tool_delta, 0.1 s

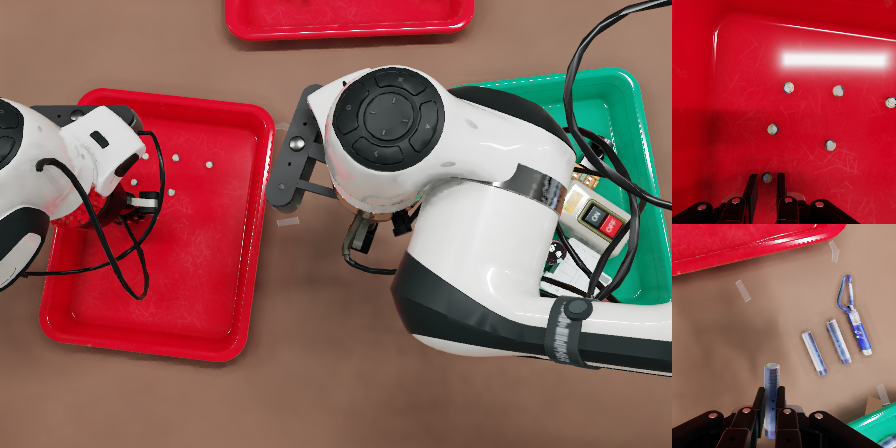R 29 753 130, 0 100 2, 34 -2 94, 13. L -289 842 129, 0 100 -1, 100 0 1, 20. Camera 865, -2 99 14, 100 2 0

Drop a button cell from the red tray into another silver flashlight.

R508522535503499456487 L501499503499501501499
